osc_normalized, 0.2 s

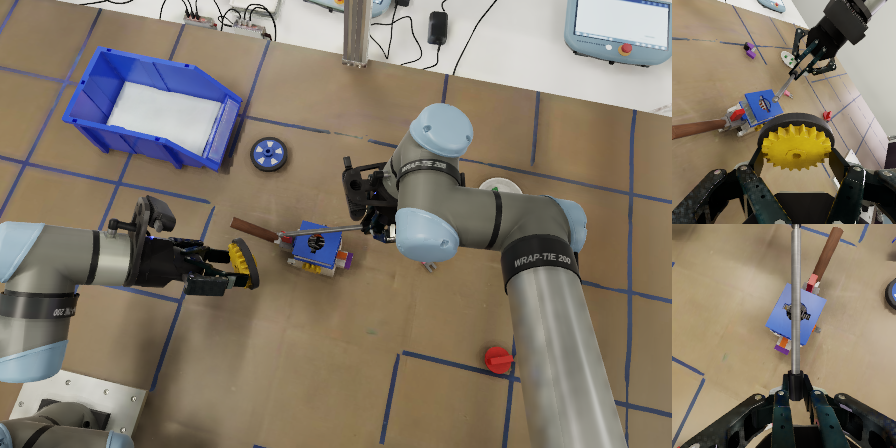R 516 -131 185, -15 21 -97, 91 40 -6, 19. L 370 71 258, 23 -76 -61, -49 -63 60, 78. Camera 256 -122 972, 30 7 -95, 22 -98 0

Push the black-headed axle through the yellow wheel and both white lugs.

[-0.021, 0.082, 0.039, 0.036, -0.011, 0.137, 0.99, 0.000, 0.000, 0.000, 0.000, 0.000, 0.000, -0.20]
